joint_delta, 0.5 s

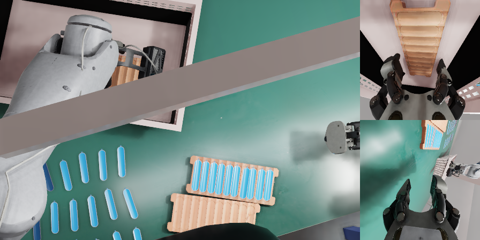R joints -75 -13 40 -80 -142 28 -53, 272 -334 76, 13 80 -59, 10 58 81, 52. L joints 10 -95 34 -30 52 -48 -15, 515 65 24, 10 -4 -99, -92 38 -11, 84. Camera 205 -17 1186, 15 -4 -99, -23 -97 0

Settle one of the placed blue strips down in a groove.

R500500500500500500500501 L389593457294402501363500
